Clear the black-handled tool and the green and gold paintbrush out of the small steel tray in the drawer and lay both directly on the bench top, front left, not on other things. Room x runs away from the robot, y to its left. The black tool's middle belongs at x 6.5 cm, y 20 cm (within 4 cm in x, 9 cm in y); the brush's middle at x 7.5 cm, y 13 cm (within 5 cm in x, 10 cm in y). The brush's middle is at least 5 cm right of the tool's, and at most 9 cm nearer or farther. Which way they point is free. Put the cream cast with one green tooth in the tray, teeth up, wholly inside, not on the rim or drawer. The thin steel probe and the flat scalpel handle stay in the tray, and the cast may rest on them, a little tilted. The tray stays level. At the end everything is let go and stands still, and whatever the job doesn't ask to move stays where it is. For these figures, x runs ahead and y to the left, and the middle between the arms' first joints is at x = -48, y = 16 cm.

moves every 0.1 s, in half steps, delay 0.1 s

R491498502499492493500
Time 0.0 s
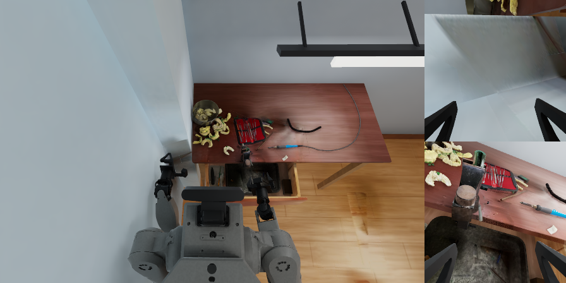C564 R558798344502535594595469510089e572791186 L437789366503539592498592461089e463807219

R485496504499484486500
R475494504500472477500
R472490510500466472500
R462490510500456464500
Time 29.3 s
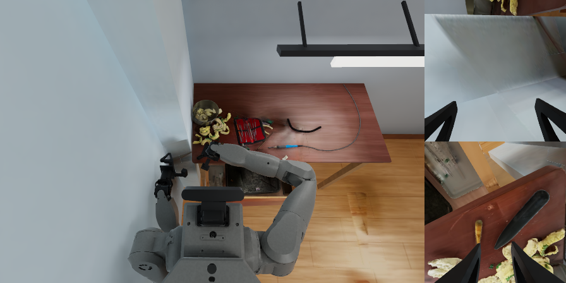C564 R493809380491596524408482536035e600761329 L437789366503539592498592461089e463807219

R543496509503464488500
R543496512501464489500
R546496512501466489500e533460500
R546496512503466488500e533462500
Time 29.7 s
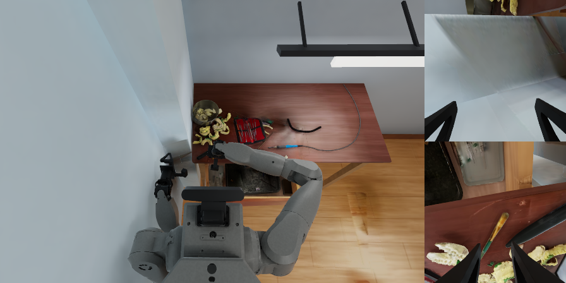C564 R500810380493597523401490510035e605756329 L437789366503539592498592461089e463807219

R546496512503464488500
R543494512501464489500
R539496510501470489500
R529496508502480493500
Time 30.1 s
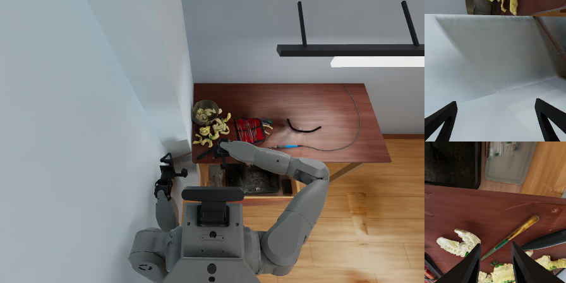C564 R508810382495598521401499485035e610750328 L437789366503539592498592461089e463807219

R523496507502482493500
R521498504501482494500
R519498505501484494500
R518496506502488496500
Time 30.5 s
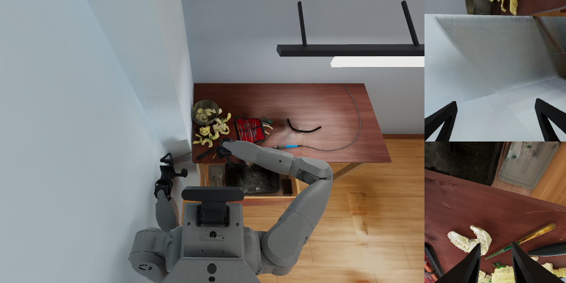C564 R512810383497598521404503472035e613748327 L437789366503539592498592461089e463807219

R514496504500492497500
R515496503500490497500
R515498503500486497500e511474501
R514498504500490497500e511474504
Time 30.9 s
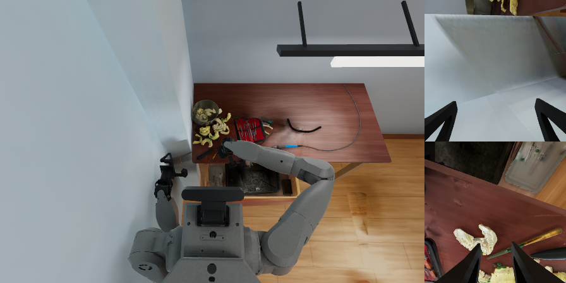C564 R515811383498598521407505464035e614746327 L437789366503539592498592461089e463807219

R509492505
R502490506
R501494504
R502494503
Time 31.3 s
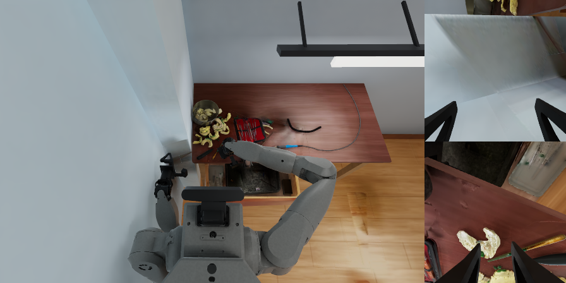C564 R516811383498598521408506461035e615744327 L437789366503539592498592461089e463807219

R501494502
R501496502
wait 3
R501500504
R499502508502502499500
R500508510
R500514510
R499518508
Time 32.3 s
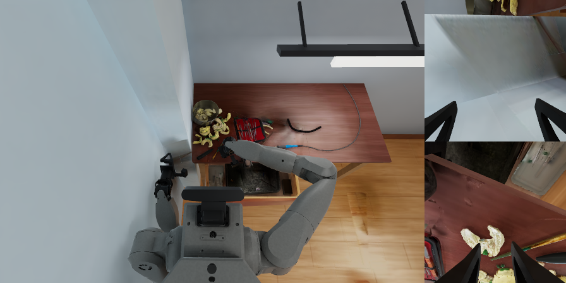C564 R517811385499598522408507462035e615744327 L437789366503539592498592461089e463807219

R497514502
R496516501
R496520498
R497522500
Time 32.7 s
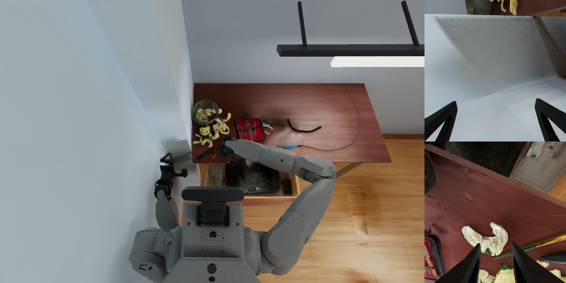C564 R517812387499597523408508463035e615744328 L437789366503539592498592461089e463807219

R497524500
R496518498
R498516497
R498516497
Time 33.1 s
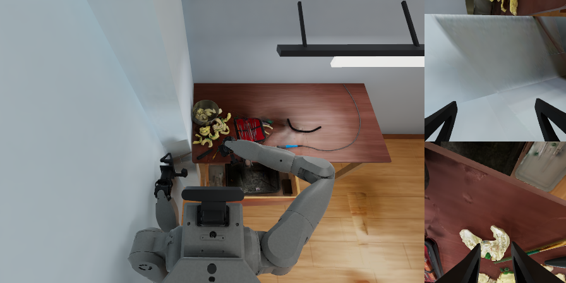C564 R517814388499597523407508463035e614745328 L437789366503539592498592461089e463807219

R498518497
R498520497
R496520495
R498518497
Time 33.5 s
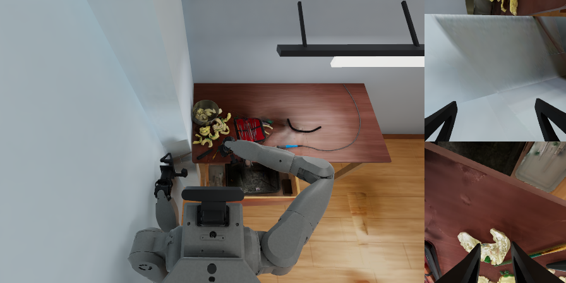C564 R517816388499597523407508463035e614746328 L437789366503539592498592461089e463807219

R498518497
R498518497
R498518497
R500500500500500500500
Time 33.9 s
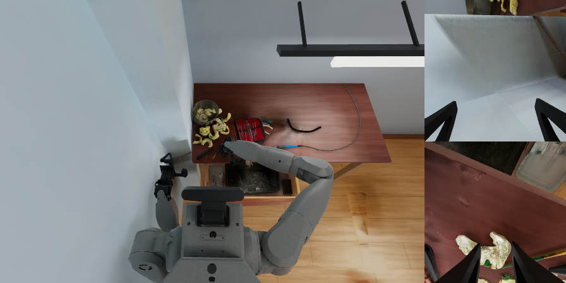C564 R517817389499597523407508463035e613747328 L437789366503539592498592461089e463807219

R500500500
hold
R499504498
R499504496
R499504496
R500502497500500500465
R499502498500500500465
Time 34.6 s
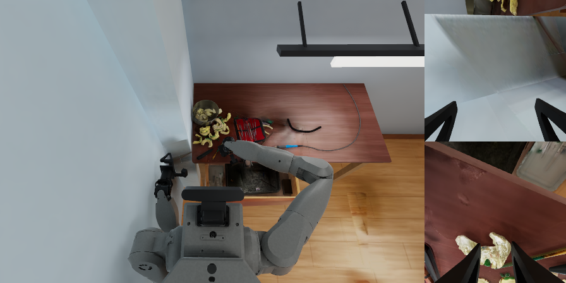C564 R517817389499597524407508463028e613747328 L437789366503539592498592461089e463807219

R500500500500500500480
R500500500500500500482
R500500500500500500482
R499500498500500500482
R500488497
R501476494
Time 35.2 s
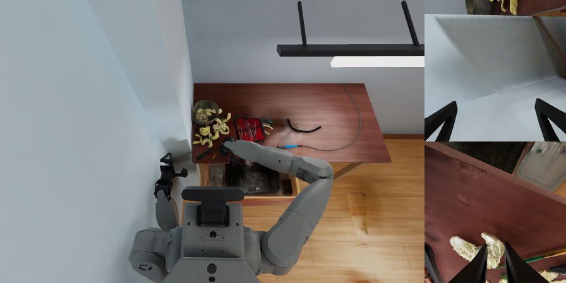C564 R517817389499597523407508463019e613746328 L437789366503539592498592461089e463807219

R499460493
R502448496
R501462502
R501480504
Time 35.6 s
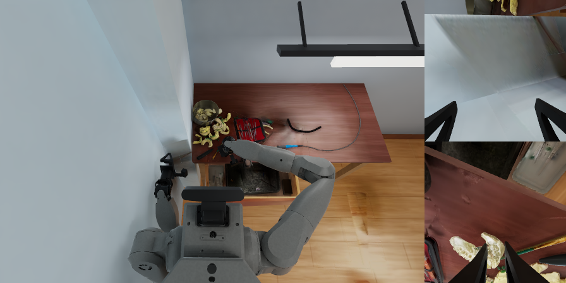C564 R516811386499598522408507462019e614744328 L437789366503539592498592461089e463807219

R501496502
hold
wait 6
R493500478500502503490
R485500456498504507490
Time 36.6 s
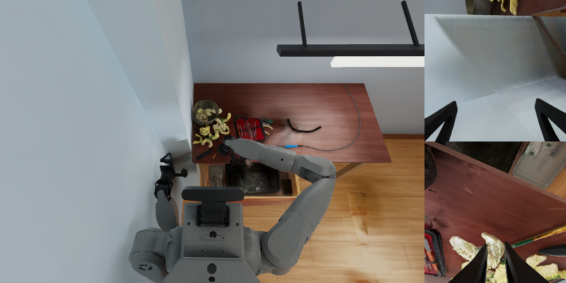C564 R516809387499597523407508463019e615743328 L437789366503539592498592461089e463807219

R478500433496504511490
R479504425495506509490
R480504424495506509490
R477504426496506511490
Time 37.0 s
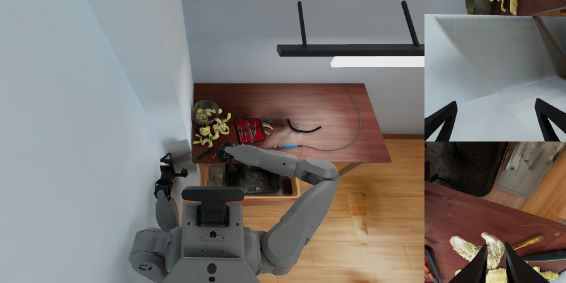C564 R513809375494597522406502466019e617745325 L437789366503539592498592461089e463807219

R477504426496506511490
R478504423496506511490
R486502453495502507490e505528481
R485520458496504508490e503536475
